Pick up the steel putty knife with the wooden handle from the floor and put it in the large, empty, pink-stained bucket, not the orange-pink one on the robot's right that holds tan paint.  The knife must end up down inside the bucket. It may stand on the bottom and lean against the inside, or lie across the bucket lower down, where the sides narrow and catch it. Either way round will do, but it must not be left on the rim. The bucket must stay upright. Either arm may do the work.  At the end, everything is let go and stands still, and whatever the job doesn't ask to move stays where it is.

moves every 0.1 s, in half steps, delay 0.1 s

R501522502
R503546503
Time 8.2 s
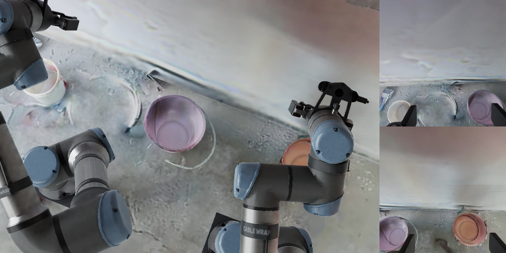C574 R581788342516587547594501466088 L413787406518586548593501464088

R506584504498508501500
R506614506498512501500
R509652507494528502500
R512678509492540503500
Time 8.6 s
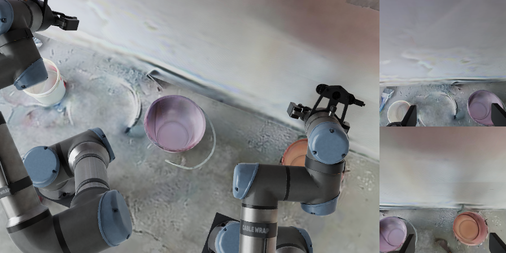C574 R581796342517587546593501464088 L413787406518586548593501464088

R513700508489558506500
R513712506487570507500
R512720504486580509500
R511724500487586511500
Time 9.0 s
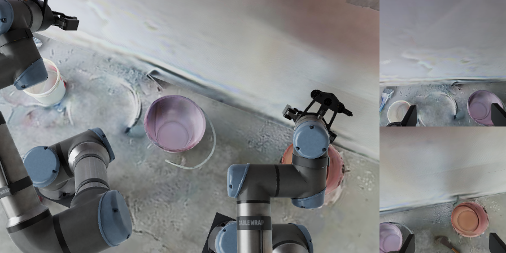C574 R583819343524589538583501445088 L413787406518586548593501464088

R510726499488590513500
R509726495488590513500
R509726490488590515500
R509726488491590516500
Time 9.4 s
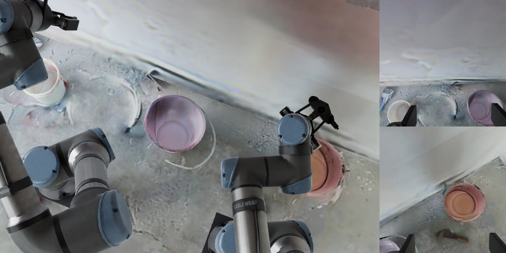C574 R584846344530593523558501419088 L413787406518586548593501464088

R505726483491592518500
R503728480493592517500
R502728476496592518500
R501726472496592518500
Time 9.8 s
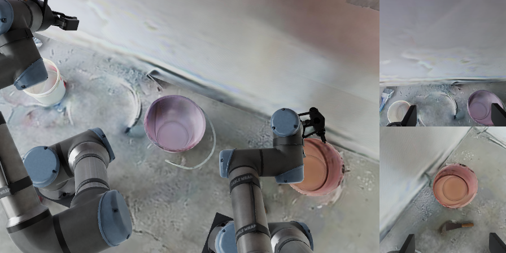C574 R585873343529595508524501403088 L413787406518586548593501464088

R499726468498592520500
R498724465500592519500
R495724462502592518494
R493724458504592518494
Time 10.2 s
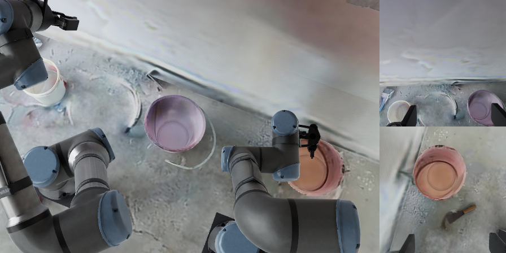C574 R585900340523597497486501401088 L413787406518586548593501464088

R491724452507590519490
R490722448509590518490
R489720445510590518489
R486718443510590516492
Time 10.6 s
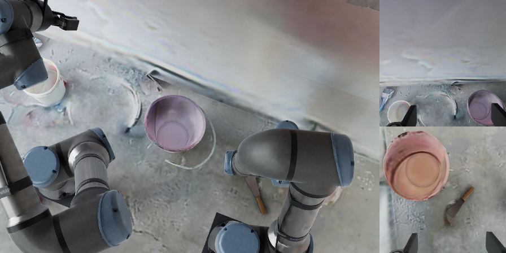C574 R584927335513599493450501413081 L413787406518586548593501464088

R486716441512590515489
R485716440513590512491
R484716438512582511490
R484716436513576508491
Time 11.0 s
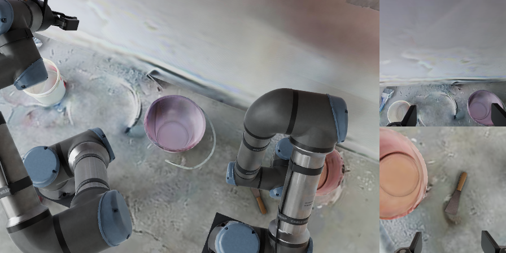C574 R582953329505600495422500438072 L413787406518586548593501464088

R484710436511560507491
R484706438508546506492
R485692446506530504494
R487678452503518503500
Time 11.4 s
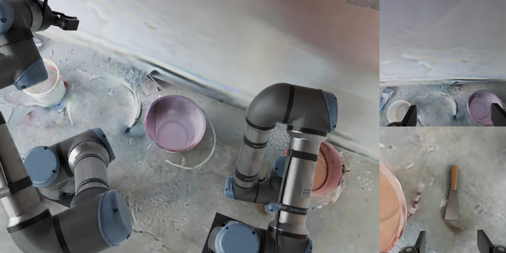C574 R581978322501600499408500461064 L413787406518586548593501464088

R489656464503510501500
R492638471
R495614480
R497594486
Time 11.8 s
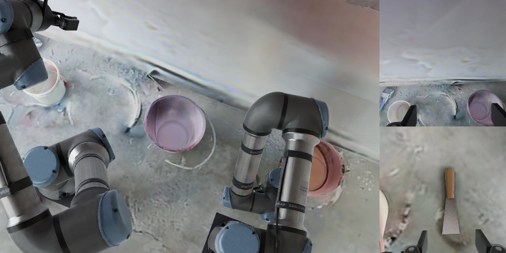C574 R579998317500600500406500466061 L413787406518586548593501464088

R497564492
R498540494
R499522496
R499512498
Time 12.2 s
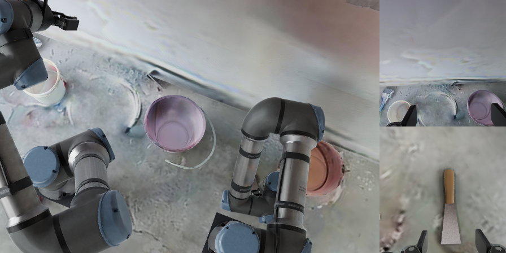C574 R579999316500600500406500467061 L413787406518586548593501464088

R499506498
hold
hold
hold
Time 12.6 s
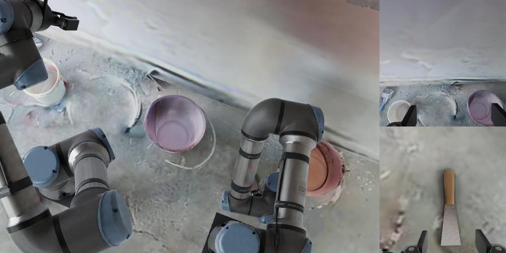C574 R579999316500600500406500467061 L413787406518586548593501464088

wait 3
R504516486
R506532470
R511562454500498500491
R515586440500496500491
R513604442500496500483
R512616449500496500483
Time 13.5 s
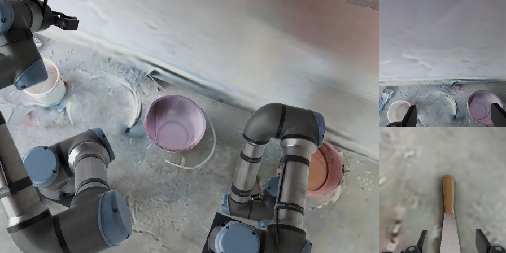C574 R580999311500600500406500466058 L413787406518586548593501464088

R508616463500496500486
R505612473500498500489
R504600482498498501494
R502590489
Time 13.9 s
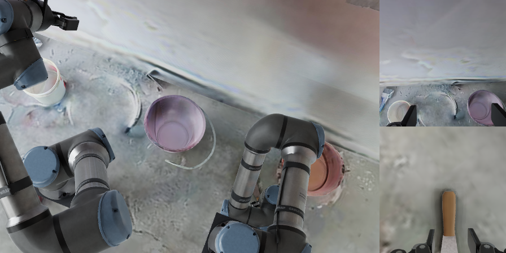C574 R581999306500600500406500465043 L413787406518586548593501464088

R502574493
R501560496
R501542497
R501526497
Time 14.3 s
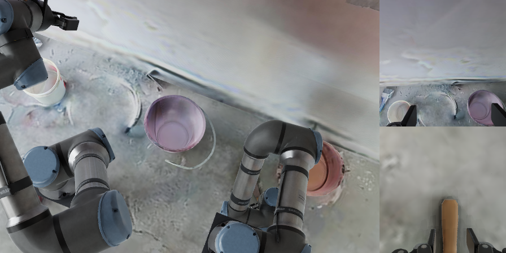C574 R581999305500600500407500464041 L413787406518586548593501464088

R501514497
R499506498
hold
hold
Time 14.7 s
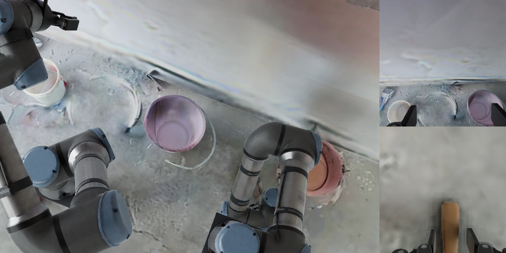C574 R581999305500600500407500464041 L413787406518586548593501464088

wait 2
R500502500
R500504500
R501506502
R501506502
R501506502
R500506500
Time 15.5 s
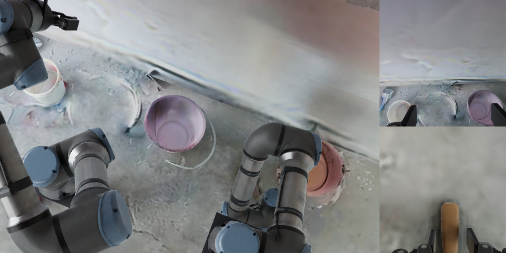C574 R581999305500600499407500464041 L413787406518586548593501464088

R500506500
R500506500
R500506500
R500506500
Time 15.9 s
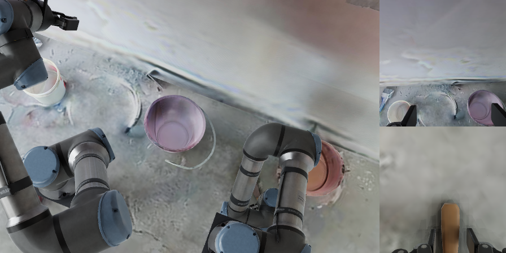C574 R581999305500600499407500464041 L413787406518586548593501464088

R500506500500500500460
R500506500500500500460
R500504500500500500460
hold
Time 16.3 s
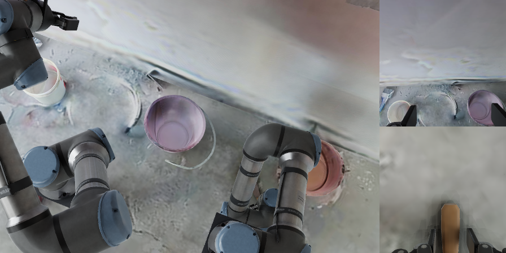C574 R581999305500600499407499464035 L413787406518586548593501464088

R500500500502500499471
R500500500502500499478
R501500502500500500478
R501500502499500498478
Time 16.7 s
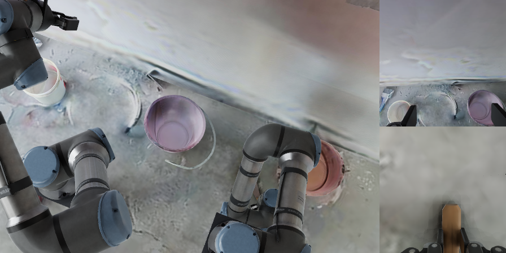C574 R581999305500600500407500464023 L413787406518586548593501464088

hold
hold
R500500500
hold
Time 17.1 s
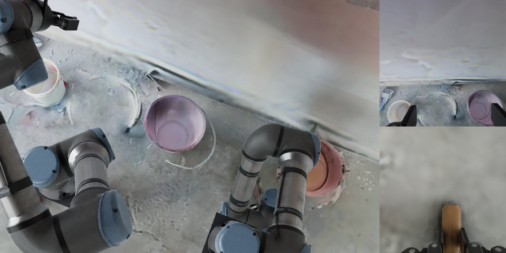C574 R581999305500600499407500464023 L413787406518586548593501464088

R500498500
R499496498
R499496498
R500480500
R500466500
R499438509
R498416518
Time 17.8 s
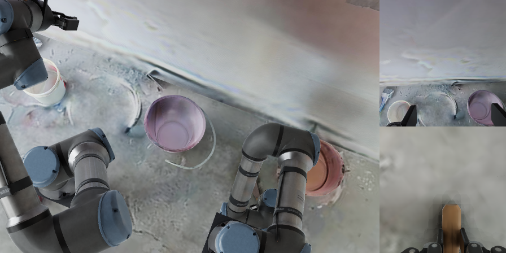C574 R581999304500600499407500464023 L413787406518586548593501464088

R487390536
R479372554
R462358579
R446348600
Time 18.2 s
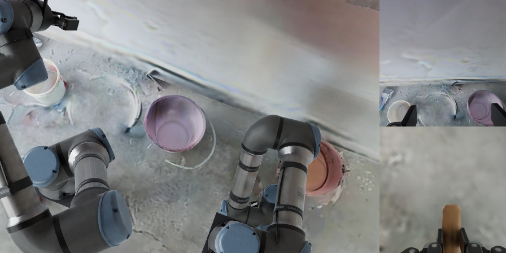C574 R580999308500600499407500464023 L413787406518586548593501464088

R429344617
R415344626
R403348632
R395352635
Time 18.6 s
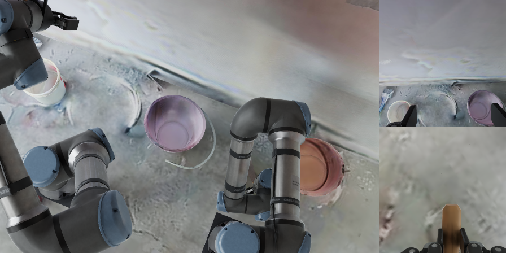C574 R572999321500600499407500464023 L413787406518586548593501464088

R385358636
R381362638497500499490
R374368636493498498490
R370370635488498496490
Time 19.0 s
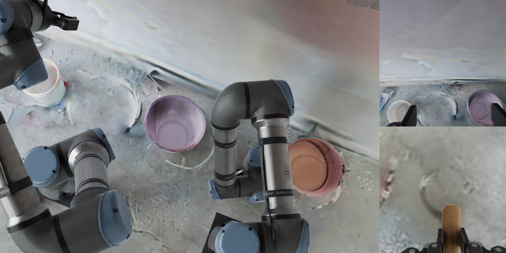C574 R559994338501600499407500464023 L413787406518586548593501464088

R363374635485496495490
R360378632485496495490
R354382633485496493490
R349386632485496493490
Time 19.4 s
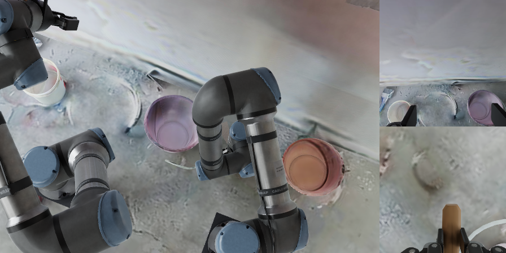C574 R544980354502600493407500463023 L413787406518586548593501464088

R344392630485496493490
R337396628485496493490
R330404624485496493490
R324412620485496493490
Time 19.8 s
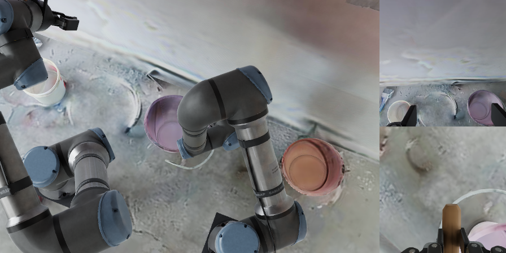C574 R526967369506599486408500461023 L413787406518586548593501464088

R321426612485496493490
R319438607485496493490
R327458593487496494490
R336476582488498496490
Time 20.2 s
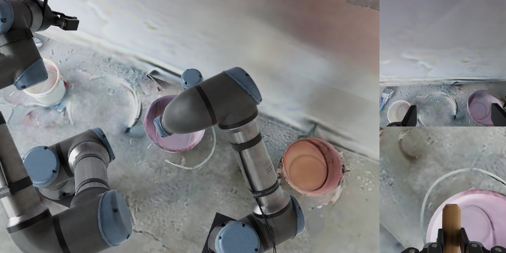C574 R505959383509598480409500460023 L413787406518586548593501464088

R356496566490498497490
R375512553492498496490
R398522541
R418526531
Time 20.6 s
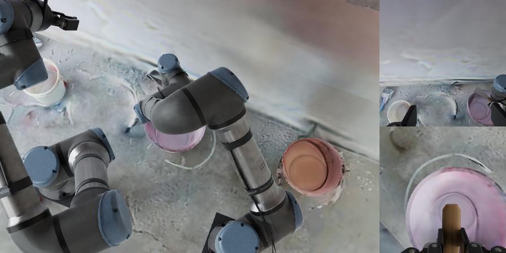C574 R487957392511596476409500459023 L413787406518586548593501464088

R443520520
R465514510
R480508505
R490504501
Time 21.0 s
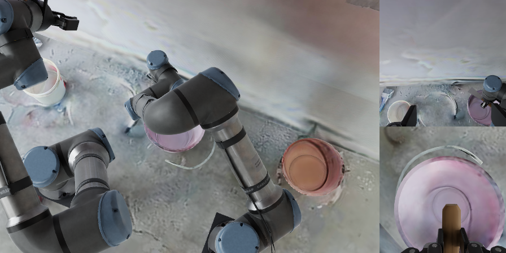C574 R479960395512596475409500458023 L413787406518586548593501464088

R496502501
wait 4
R505508483
R512516468497500499490
R520536442488500496490
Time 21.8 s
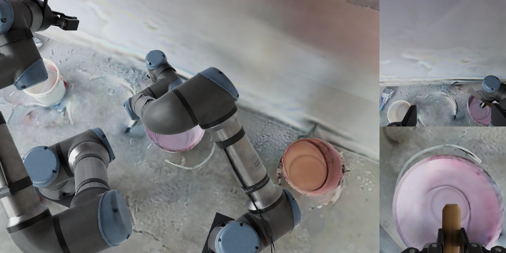C574 R478960395512596475409500458023 L413787406518586548593501464088

R528552422480500492490
R532576412473500489490
R535594407467500484490
R531612415462500484490
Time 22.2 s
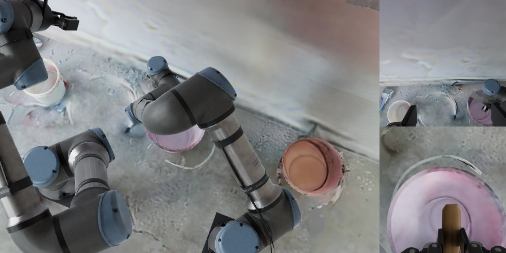C574 R481966387514594469409500458023 L413787406518586548593501464088

R526624425462500482490
R521632439460500482490
R517636452460500482490
R513634464465500485490
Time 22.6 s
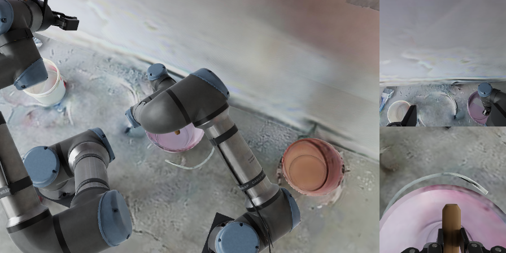C574 R484981378521586454409500458023 L413787406518586548593501464088

R511630473467500486490
R509622482477500489490
R508616487485500493490
R506606492490500497490
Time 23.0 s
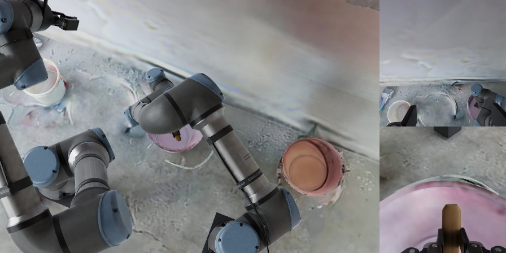C574 R485996374526578443409500458023 L413787406518586548593501464088

R504598494
R503586497
R502578499
R502566499
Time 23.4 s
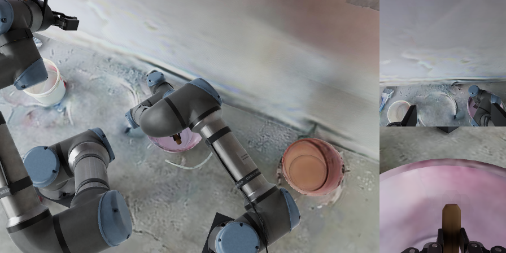C574 R486999373527576441409500459023 L413787406518586548593501464088

R502558499
R502546499
R502538499
R502526499
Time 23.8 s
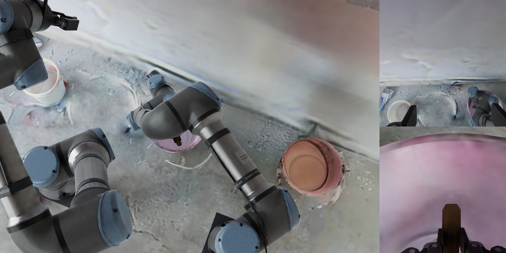C574 R486999373527576441409500459023 L413787406518586548593501464088

R502516499
R503510501
R501504502
hold
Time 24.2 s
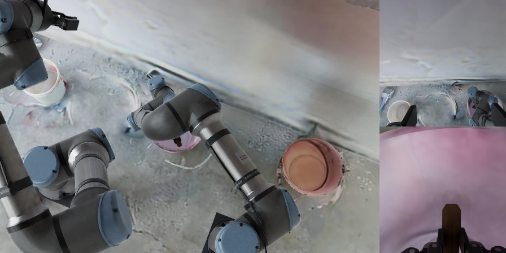C574 R486999373527576441409499459023 L413787406518586548593501464088

hold
hold
hold
R502500499500500500524
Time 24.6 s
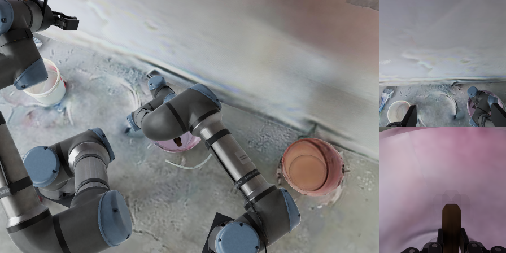C574 R486999373527576441409499459023 L413787406518586548593501464088

R502498499500500500524
R502498499500500500524
R499498498500500500524
R497482503500500500521
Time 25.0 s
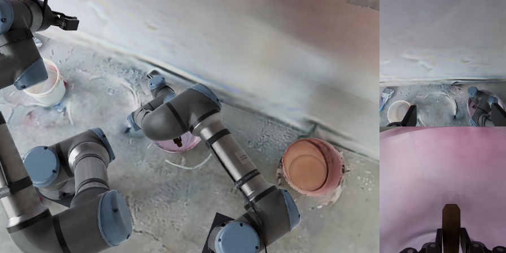C574 R486999373527576441409499459034 L413787406518586548593501464088

R495468510500500500505
R491432516
R490402520
R490374520510500505500
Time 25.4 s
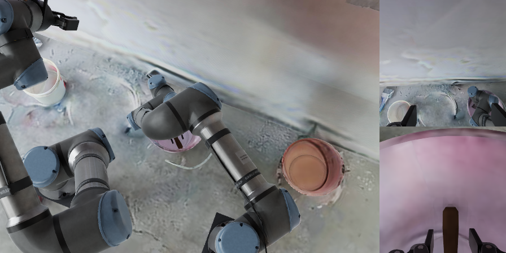C574 R486999373527576440409499459046 L413787406518586548593501464088

R490354520520500508500
R490340525537500514500
R489330529550500521500
R484338540557498524500
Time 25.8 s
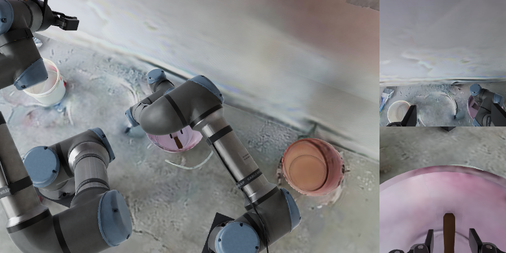C574 R485999376524581446409500459047 L413787406518586548593501464088

R483346548560498525500
R480370556550500522500
R477392561540500518500
R481426549527500511500
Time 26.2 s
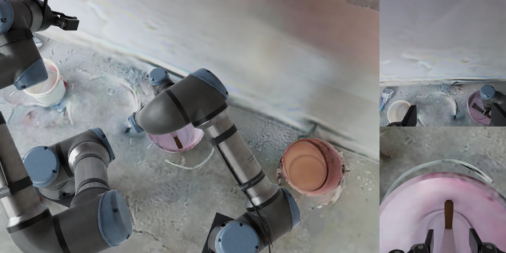C574 R483981381516593466409500458047 L413787406518586548593501464088

R487452534517500507500
R492474520510500503500
R495486510
R496492506
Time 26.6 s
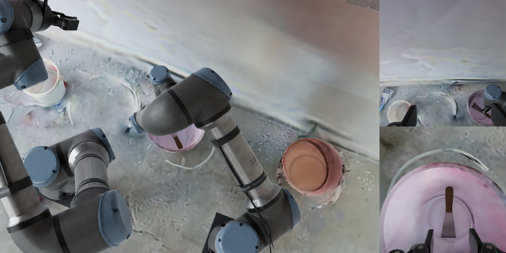C574 R481974386512596475409501458047 L413787406518586548593501464088

R497494503
R497496503
hold
hold
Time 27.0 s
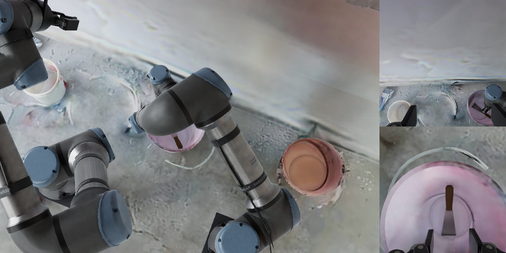C574 R481973387512596475409501458047 L413787406518586548593501464088

hold
hold
hold
hold
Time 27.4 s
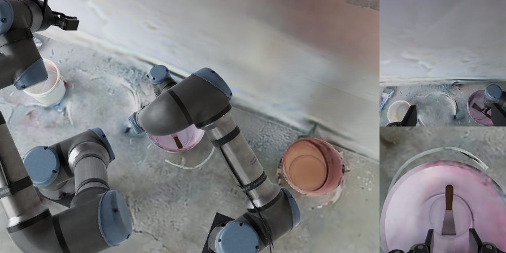C574 R481973387512596476409501458047 L413787406518586548593501464088

hold
hold
hold
hold
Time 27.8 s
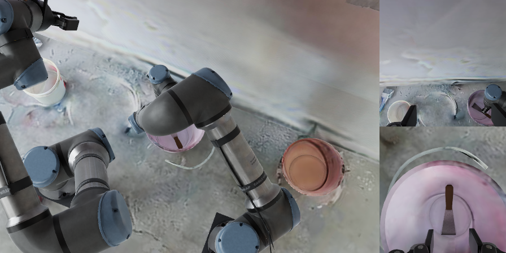C574 R481973387512596476409501458047 L413787406518586548593501464088

hold
hold
hold
hold
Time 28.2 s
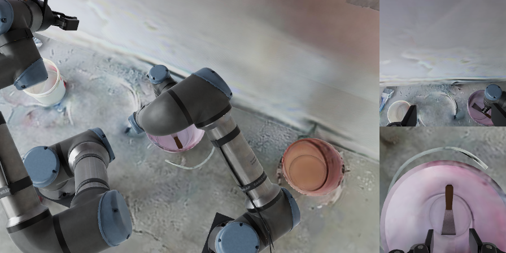C574 R481973387512596476409501458047 L413787406518586548593501464088

done
